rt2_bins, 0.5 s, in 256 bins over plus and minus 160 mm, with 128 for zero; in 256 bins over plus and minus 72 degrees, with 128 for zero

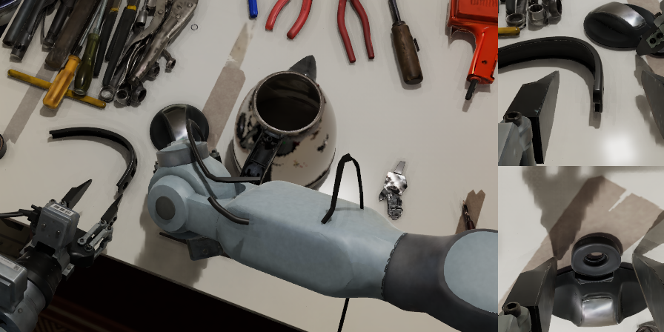R 559 148 12, 46 20 -86, -42 91 -1, 46. L 465 240 73, 88 -20 -42, -22 -98 -1, 48. Camera 157 -35 1103, 35 8 -93, 22 -98 0

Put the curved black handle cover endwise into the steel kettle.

0 65 116 179 128 128 128 138 138 125 114 128 132 127 169
